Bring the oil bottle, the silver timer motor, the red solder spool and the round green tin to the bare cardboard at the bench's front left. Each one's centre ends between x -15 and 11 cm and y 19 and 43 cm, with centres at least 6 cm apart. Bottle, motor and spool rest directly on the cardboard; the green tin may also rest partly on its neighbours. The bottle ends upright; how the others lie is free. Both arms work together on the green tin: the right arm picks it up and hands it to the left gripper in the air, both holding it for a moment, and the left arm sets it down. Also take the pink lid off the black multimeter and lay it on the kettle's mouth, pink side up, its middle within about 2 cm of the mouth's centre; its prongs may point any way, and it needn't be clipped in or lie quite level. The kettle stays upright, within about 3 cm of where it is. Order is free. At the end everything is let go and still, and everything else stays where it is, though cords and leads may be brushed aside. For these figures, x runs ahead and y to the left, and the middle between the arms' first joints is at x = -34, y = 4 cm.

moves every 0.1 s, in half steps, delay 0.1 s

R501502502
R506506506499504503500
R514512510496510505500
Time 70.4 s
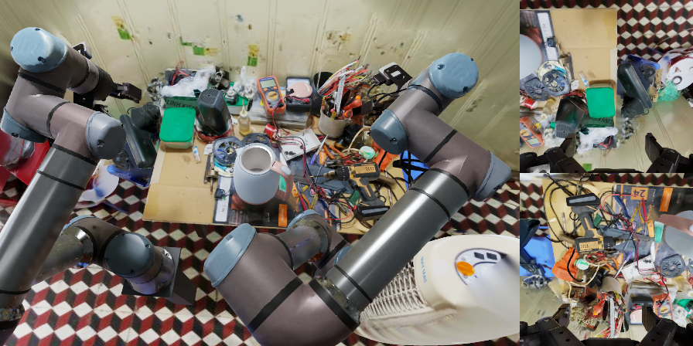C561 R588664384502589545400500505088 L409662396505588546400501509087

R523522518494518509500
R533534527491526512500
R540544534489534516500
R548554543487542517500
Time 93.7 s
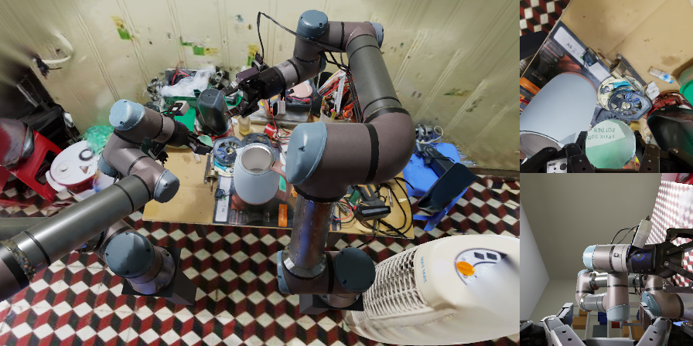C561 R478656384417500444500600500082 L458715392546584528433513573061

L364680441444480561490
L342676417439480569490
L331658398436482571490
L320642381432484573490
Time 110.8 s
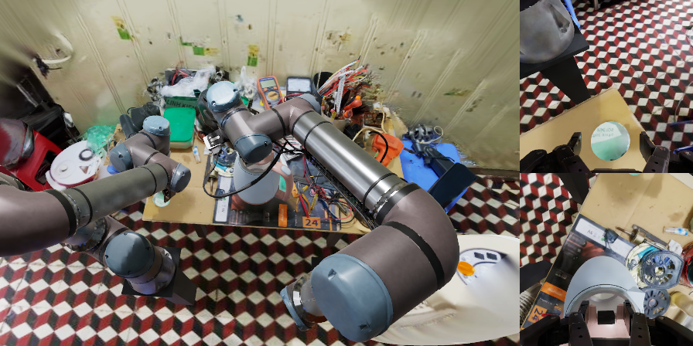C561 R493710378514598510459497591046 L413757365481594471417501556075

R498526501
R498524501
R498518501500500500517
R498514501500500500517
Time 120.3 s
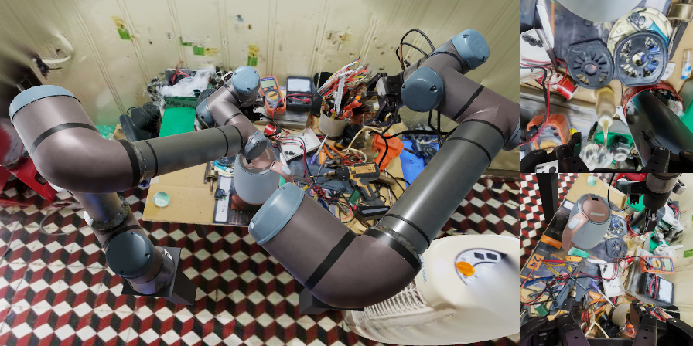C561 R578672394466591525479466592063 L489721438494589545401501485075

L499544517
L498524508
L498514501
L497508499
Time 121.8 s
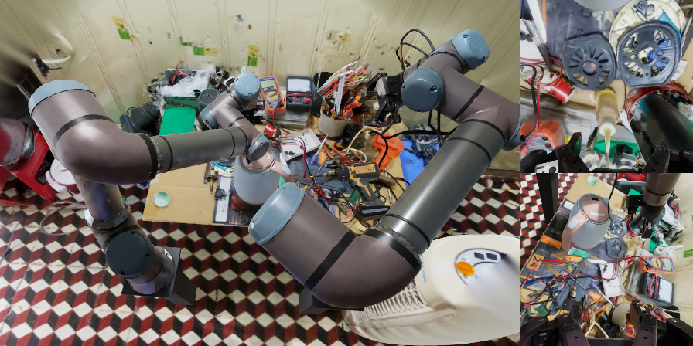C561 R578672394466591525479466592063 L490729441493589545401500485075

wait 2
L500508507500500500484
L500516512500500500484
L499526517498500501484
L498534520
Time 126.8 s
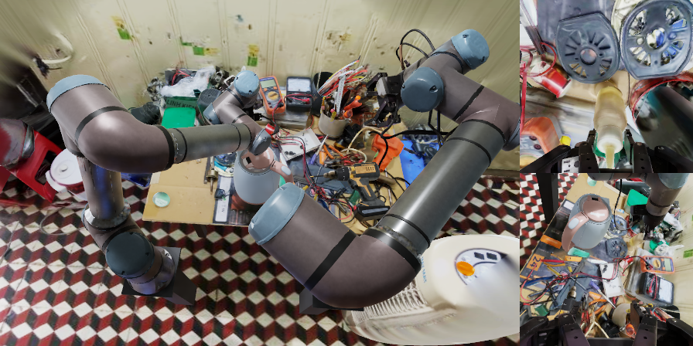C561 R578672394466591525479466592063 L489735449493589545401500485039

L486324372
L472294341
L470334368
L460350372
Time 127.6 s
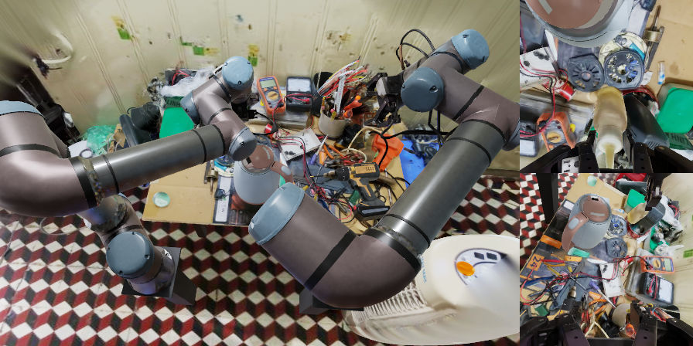C561 R578672394466591525479466592063 L484701424494589545401500485039

L494490487
L496496493
L498500497
hold
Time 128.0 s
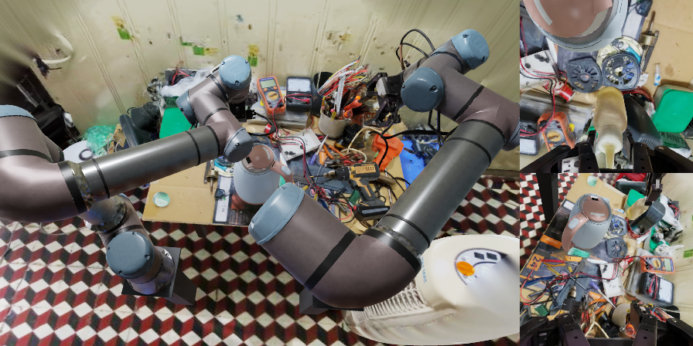C561 R578672394466591525479466592063 L483699422493589545401500485039

hold
hold
L484510501
L437530501
L371562498
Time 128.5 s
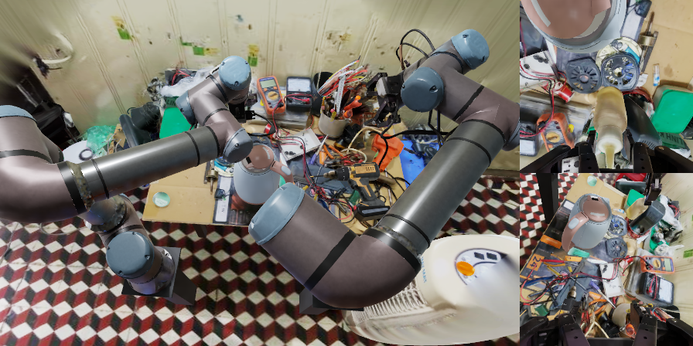C561 R578672394466591525479466592063 L483700421493589544401500485039

L298596486
L237630463
L280608465
L258624441
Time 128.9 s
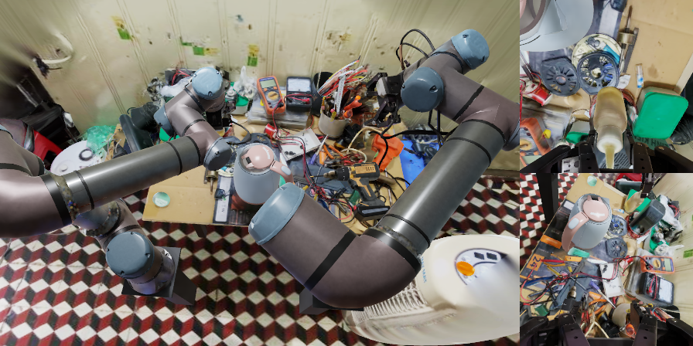C561 R578672394466591525479466592063 L462709420493589544401500485039

L326590451
L304606427
L299612408
L305614398
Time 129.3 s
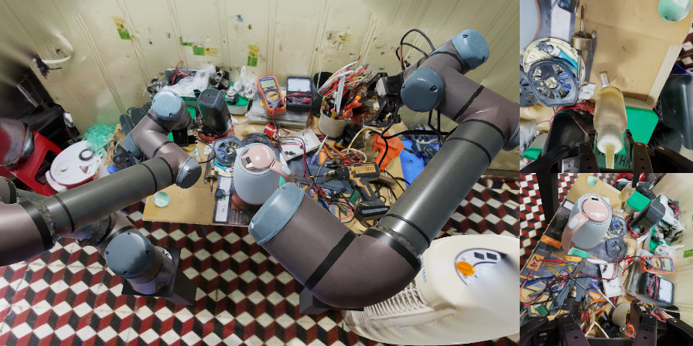C561 R578672394466591525479466592063 L437722414493589544401500485039

L339596407
L389568432
L433540457
L466520476
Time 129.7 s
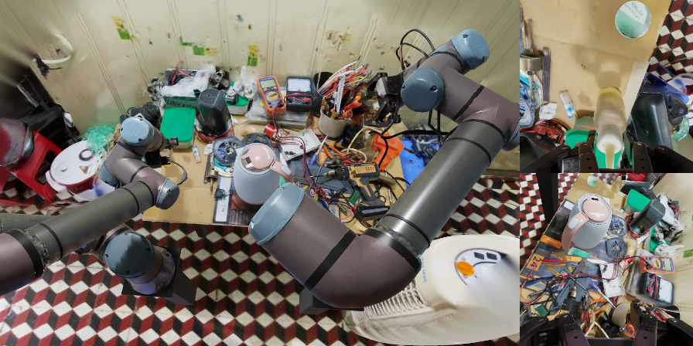C561 R578672394466591525479466592063 L417734403493589544401500485039

L484508489
L492504495
hold
hold
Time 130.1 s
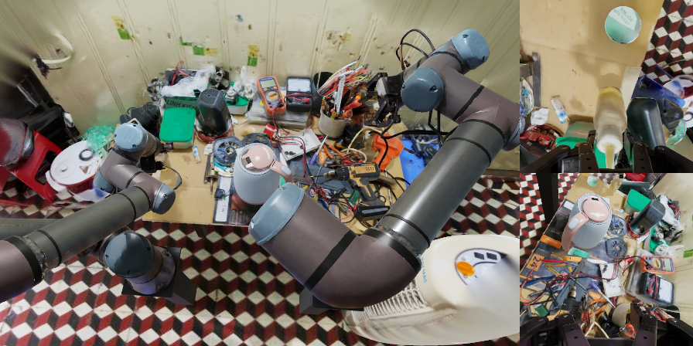C561 R578672394466591525479466592063 L413736401493589544401500485039

hold
hold
L504508502
L504518502
L504528502
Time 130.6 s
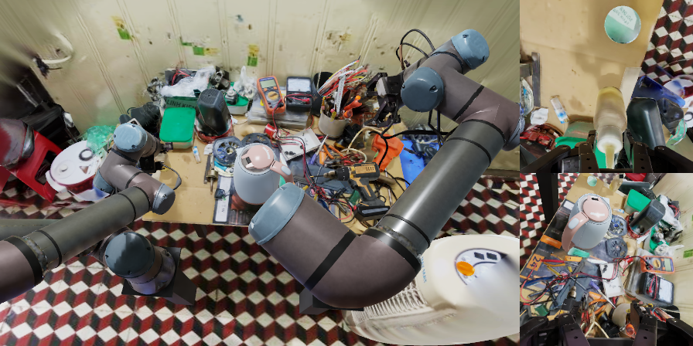C561 R578672394466591525479466592063 L413736401493589545401500485039

L503536501
L503536501
L501536502
L501530502
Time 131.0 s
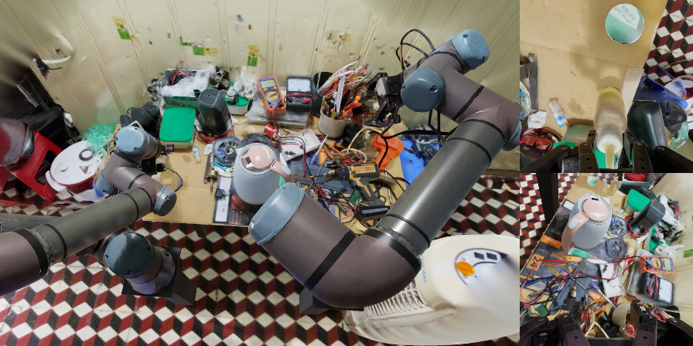C561 R578672394466591525479466592063 L414740401494589545401500485039

L500524500
L500518500502500499527
L500512500502500499527
L500508500502500499527
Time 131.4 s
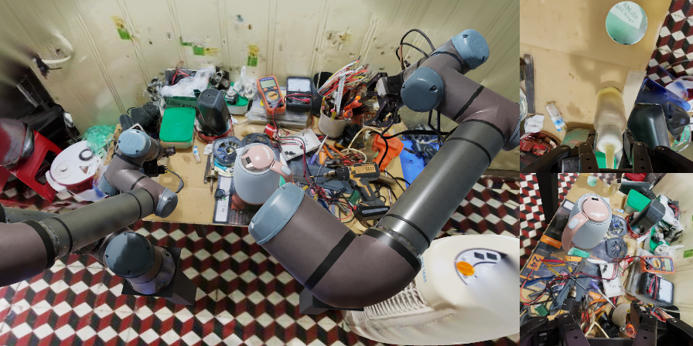C561 R578672394466591525479466592063 L414743401494589545401500485039

L500506500500500500527
L500504500500500500523
L500502500500500500507
L502490496
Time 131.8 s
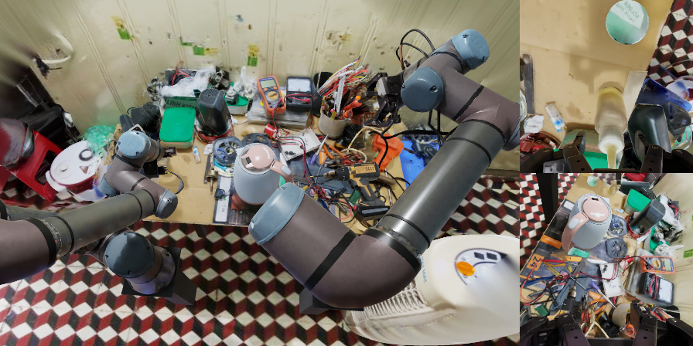C561 R578672394466591525479466592063 L414744401494589545401501485066

L503480493
L503468489
L503460489
L503456489
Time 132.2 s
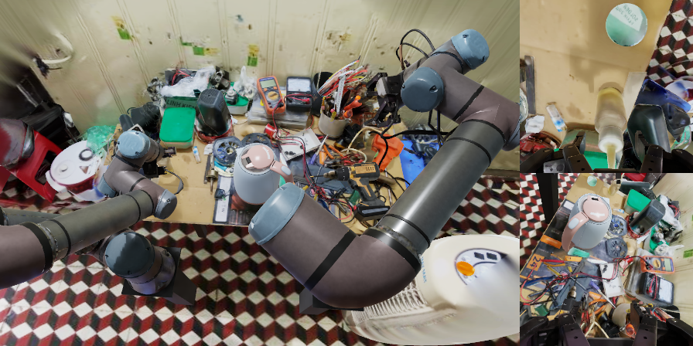C561 R578672394466591525479466592063 L414742400494589545401501485066

L503454489
L502464492
L501474494
L501482497
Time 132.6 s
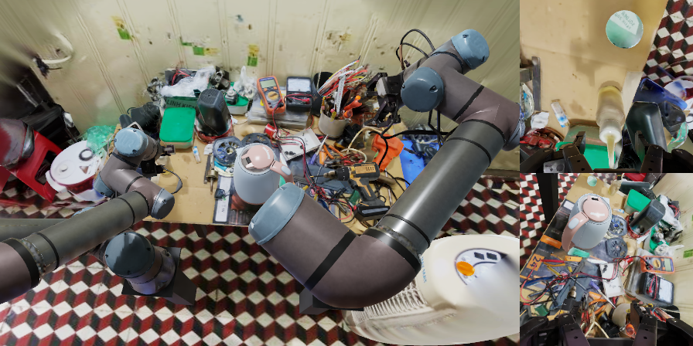C561 R578672394466591525479466592063 L414738399494589545401501485066

L500490500
L501494502
hold
hold
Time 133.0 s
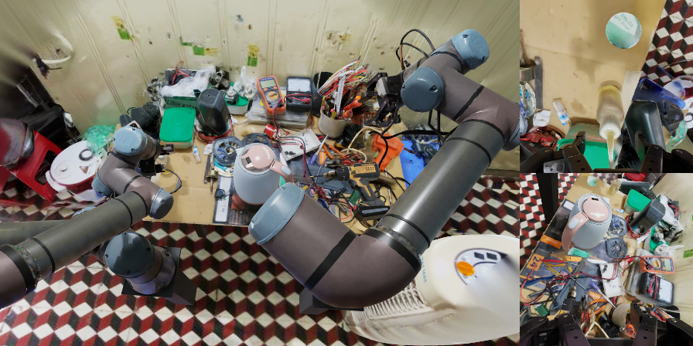C561 R578672394466591525479466592063 L414736399494589545401501485066

hold
hold
hold
L503498501
L507482500498500501500
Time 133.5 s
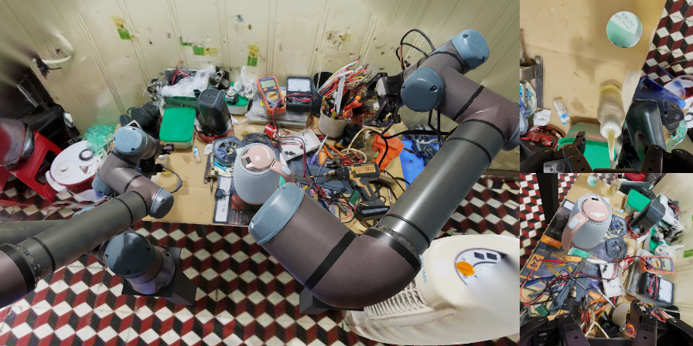C561 R578672394466591525479466592063 L414736399494589545401501485066

L514458500496500500500
L521428499493500500500
L524400492490500499500
L524374482489500497500
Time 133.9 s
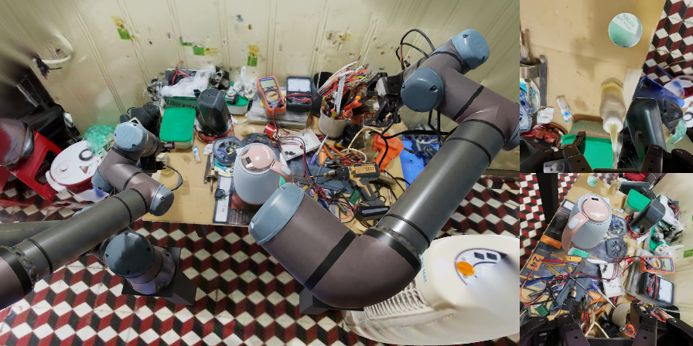C561 R578672394466591525479466592063 L416732399494590544401500485066

L520354468487500498500
L514340454487500498500
L502334440487500498500
L492338427487500498500
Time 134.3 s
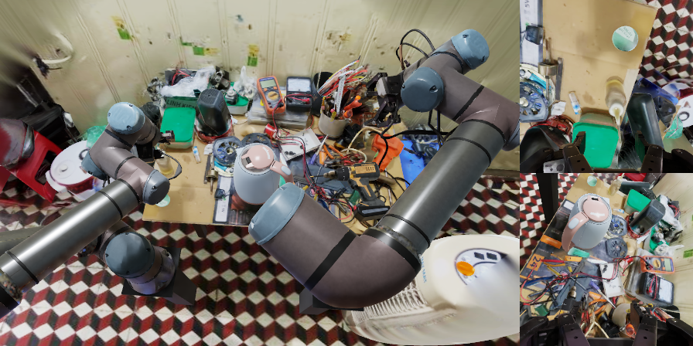C561 R578672394466591525479466592063 L418716396494592540401500485066

L483352423489500497500
L480376426490500499500
L481408439493500500500
L485440457
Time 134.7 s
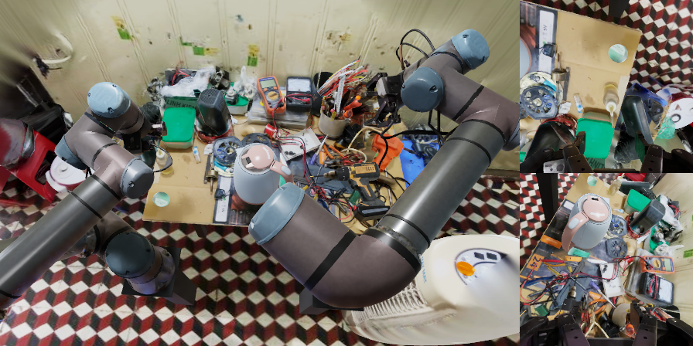C561 R578672394466591525479466592063 L417698388495593535401500485066

L490464473
L493482485
L497490492
L497496495
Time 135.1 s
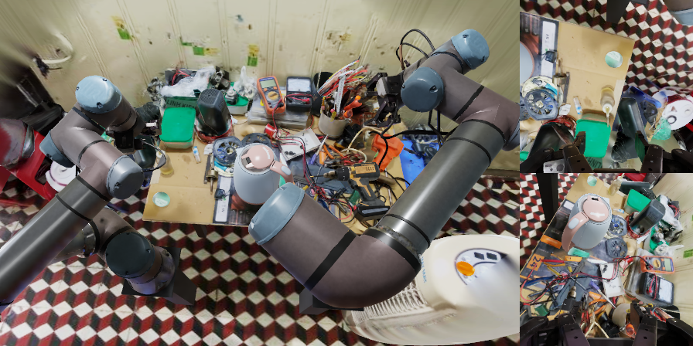C561 R578672394466591525479466592063 L416692385495594534401500485066

L498498497
hold
hold
hold
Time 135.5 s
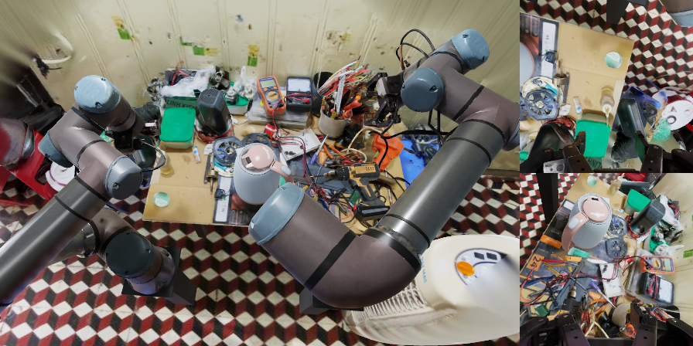C561 R578672394466591525479466592063 L416692384495594534401500485066

L505496504
L515488517498504501500
L533478538496508500500
L556468564492514503500
L580458594489520505500
L602458625487526506500
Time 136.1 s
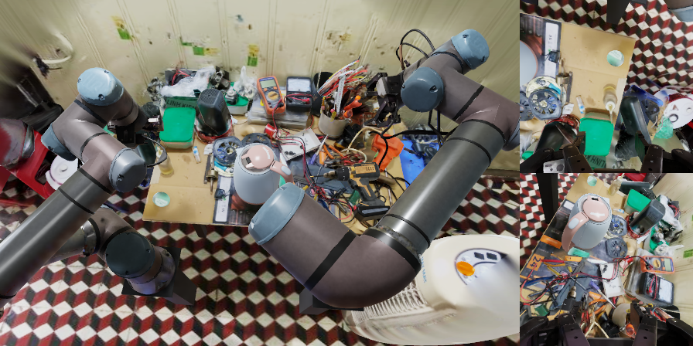C561 R578672394466591525479466592063 L419689388495595532401499488066

L623464656483530506500
L641478685482534504500
L657500711480536505500
L623508668483528503500
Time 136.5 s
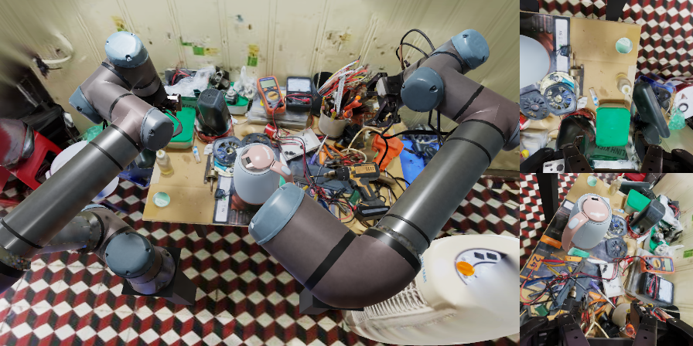C561 R578672394466591525479466592063 L433684405497596526400496500066

L627532682483530503500
L630558694483532503500
L640586714482534502500
L612578673487528501500
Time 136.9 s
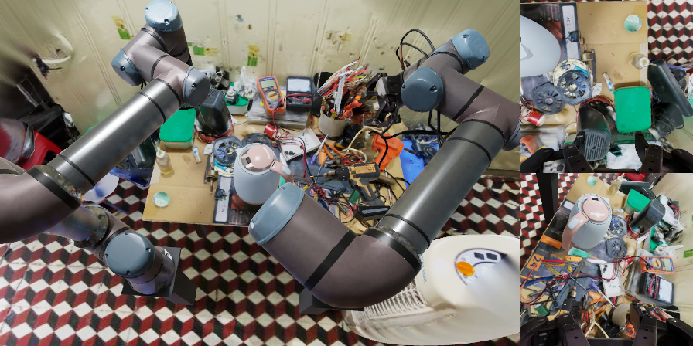C561 R578672394466591525479466592063 L449687427498598520401495514066

L611602678486528500500
L605622677486528500500
L605642680486530500500
L597654675485528498500
